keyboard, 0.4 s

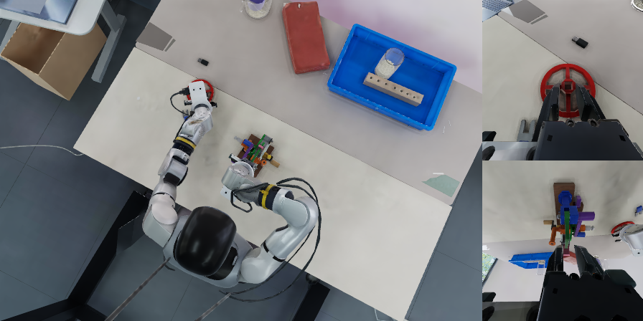R 24 1282 217, 22 90 38, -85 -2 53, 17. L -138 1445 488, -14 64 75, 98 0 19, 22. Camera 1468, 0 98 17, 100 0 0

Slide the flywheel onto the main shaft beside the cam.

R> d14 f2 s12 e6 j8 x17 L> d7 r32 s13 k1 e3 l7 x22
